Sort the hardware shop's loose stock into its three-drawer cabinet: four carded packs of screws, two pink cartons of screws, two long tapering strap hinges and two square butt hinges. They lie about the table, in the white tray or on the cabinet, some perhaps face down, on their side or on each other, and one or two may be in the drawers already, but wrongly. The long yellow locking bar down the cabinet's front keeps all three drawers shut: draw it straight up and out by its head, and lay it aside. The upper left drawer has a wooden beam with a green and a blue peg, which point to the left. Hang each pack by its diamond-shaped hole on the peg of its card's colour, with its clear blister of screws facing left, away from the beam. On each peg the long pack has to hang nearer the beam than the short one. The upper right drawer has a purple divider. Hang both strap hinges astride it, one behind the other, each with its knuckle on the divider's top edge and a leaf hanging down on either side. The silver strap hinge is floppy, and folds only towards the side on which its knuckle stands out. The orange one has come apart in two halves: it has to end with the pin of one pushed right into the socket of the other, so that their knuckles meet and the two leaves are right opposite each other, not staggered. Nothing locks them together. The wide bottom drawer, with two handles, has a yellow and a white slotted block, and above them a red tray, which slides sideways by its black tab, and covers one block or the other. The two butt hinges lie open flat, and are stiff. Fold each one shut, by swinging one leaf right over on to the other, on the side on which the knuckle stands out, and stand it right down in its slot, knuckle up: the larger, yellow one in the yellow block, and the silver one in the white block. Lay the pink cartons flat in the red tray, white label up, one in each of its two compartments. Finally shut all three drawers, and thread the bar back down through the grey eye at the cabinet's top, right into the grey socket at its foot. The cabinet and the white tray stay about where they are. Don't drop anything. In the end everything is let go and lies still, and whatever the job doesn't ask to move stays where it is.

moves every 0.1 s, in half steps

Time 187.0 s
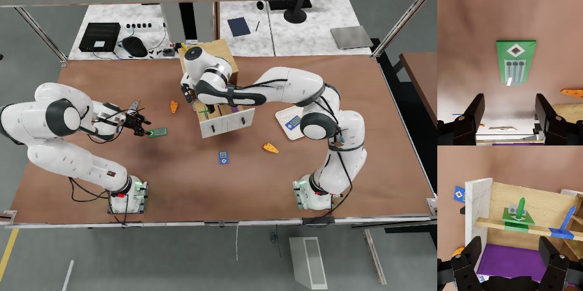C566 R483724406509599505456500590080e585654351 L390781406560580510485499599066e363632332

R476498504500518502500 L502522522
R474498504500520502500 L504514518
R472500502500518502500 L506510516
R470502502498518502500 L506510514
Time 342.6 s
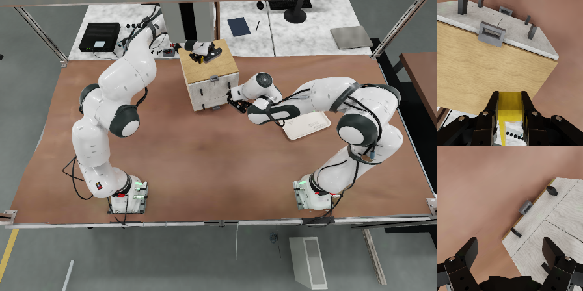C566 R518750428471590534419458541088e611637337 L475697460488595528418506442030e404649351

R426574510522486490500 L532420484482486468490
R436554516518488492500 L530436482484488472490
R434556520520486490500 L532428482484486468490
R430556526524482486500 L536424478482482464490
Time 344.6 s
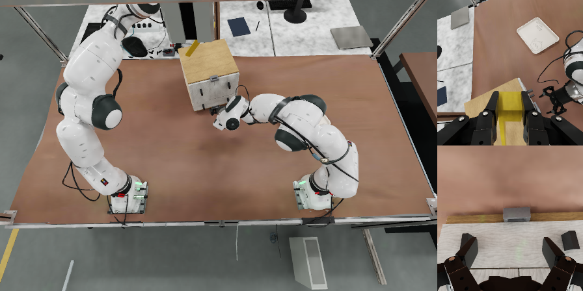C566 R496782448480564575403499475088e571664346 L490649459567573514491526404030e389642351

R458512552508492498500 L506452450482484458490
R460506546506490498500 L508452452480480452490
R460506544504490498500 L506456452480480450490
R464508532502492498500 L502462450478478450490
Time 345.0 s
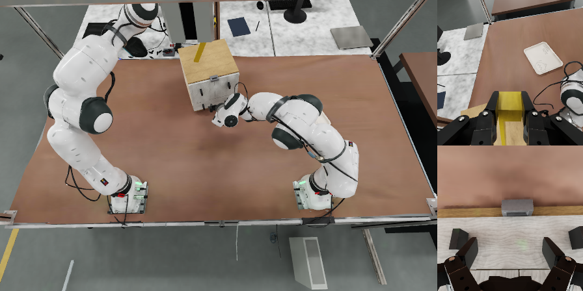C566 R494781454480562576403499475088e570667349 L492644459579559518508519402030e385638345

R468510522502492498500 L500466450480478452490
R470512512502492498500 L498472448480478454490
R472514506502494500500 L498474450480478454490
R472512504502494500500 L496488450484486464490
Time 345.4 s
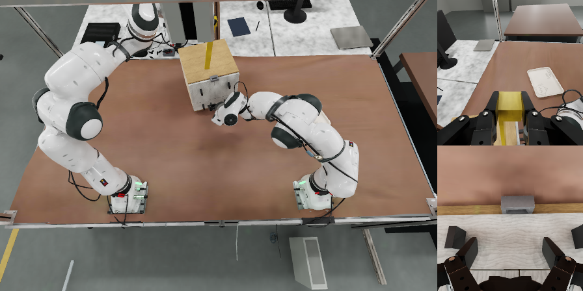C566 R493781455479562576403499474088e569669350 L493643459586544525524508403030e381635339

R472512504502494500500 L494498454490492474490
R476510504502494498500 L492500458496498482490
R482508504 L492498462500500484490
R490504502 L494494464500502486490
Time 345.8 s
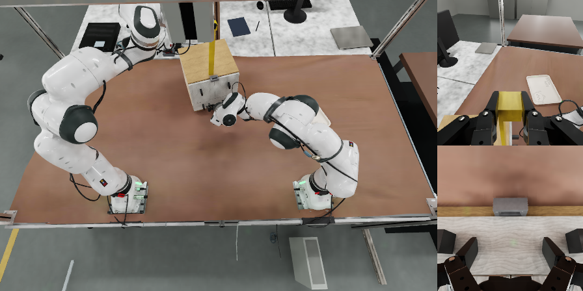C566 R490783456478561576404500472088e568671350 L493647458588539527529502404030e379634336

L496492464502502486490
L498492464502502488490
R504494500 L498490464502502488490
R506496498 L498490464502504490490
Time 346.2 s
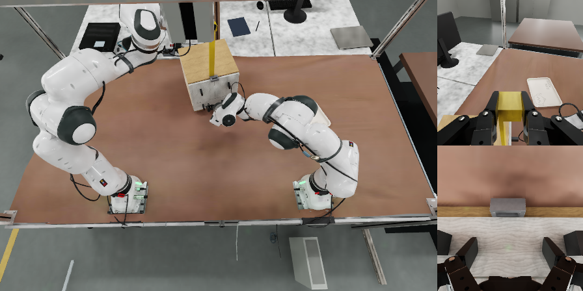C566 R489783456477561576404501471088e567672351 L492647458588537528530501405030e378634335

R506496498 L500490464502504492490
R506496498 L500490464502506492490
R506496498 L502490464500506494490
R506496498 L502490464500506494490
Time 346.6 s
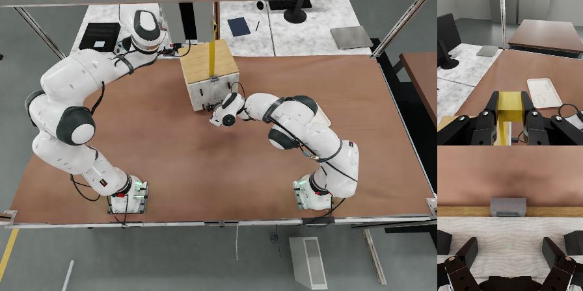C566 R489783456477561576404501471088e567672351 L492647457589536528530501405030e377633334

R506496498 L500490468500504494490
R504496498 L498490474
R504498496 L496490486
R504498496 L496490496
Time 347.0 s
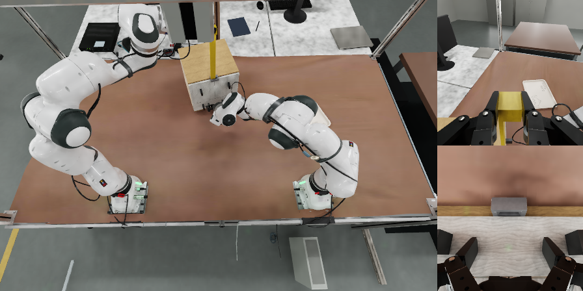C566 R489783456477561576404501471088e567672351 L492647452590535526528500404030e376633332

R504498496 L498490504
R504498496 L500492508
R504498496 L502496510
R504500496 L502496510
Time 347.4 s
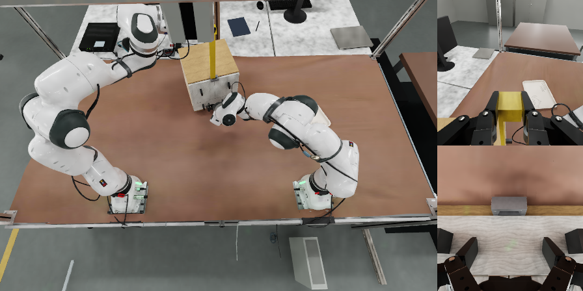C566 R490783456478561576404500471088e567671351 L492647452590534526528500404030e375632332

R504500496 L502496510
L502496508
L502496508
L504498508
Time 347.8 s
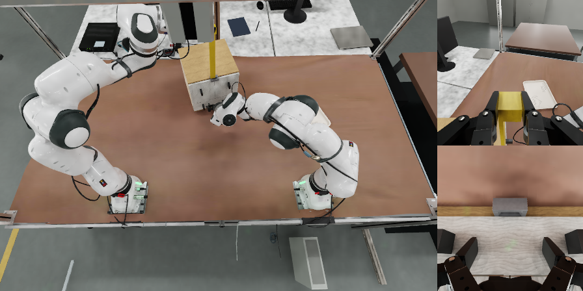C566 R490783456478562576404500471088e568671350 L492646452590534527528500404030e375632332

L504498508
L504500506
L504502506
L504502506
L504504506
